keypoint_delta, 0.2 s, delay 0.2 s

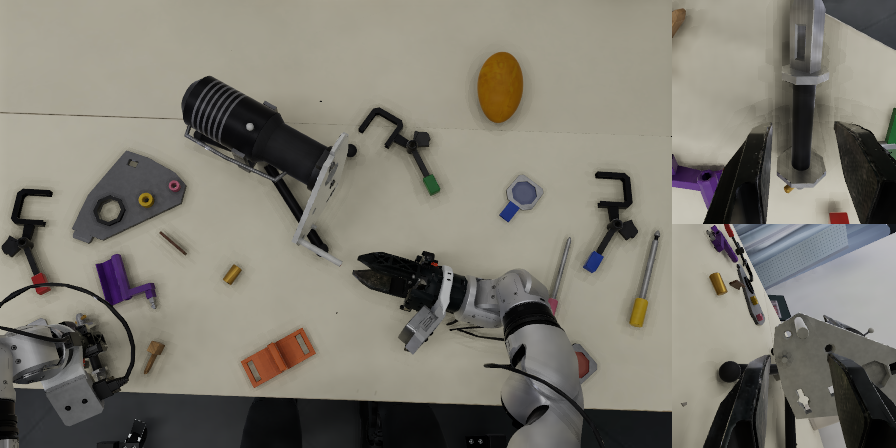R 36 762 137, -96 -9 25, 17 -93 32, 30. L -332 818 38, -3 100 7, -92 0 -39, 34. Camera 840, 0 97 25, 100 0 0

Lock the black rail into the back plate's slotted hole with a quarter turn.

R500500500500500500500500500 L501507500531500512468500486
